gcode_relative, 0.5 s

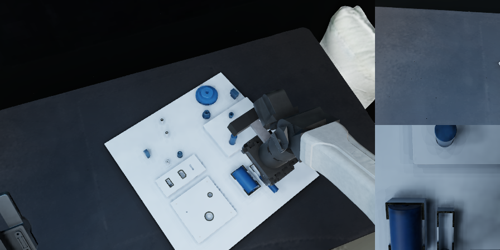R 283 -254 52, 15 7 -99, 25 -97 -4, 11. L 330 250 208, 73 0 -69, 1 -100 2, 74. Camera 148 7 755, 42 -18 -89, -37 -93 1

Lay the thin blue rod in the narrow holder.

T1 G91 G1 X1.9 Y-0.9 Z-11.2 A-0.1 B0.0 C-0.5 S0.0
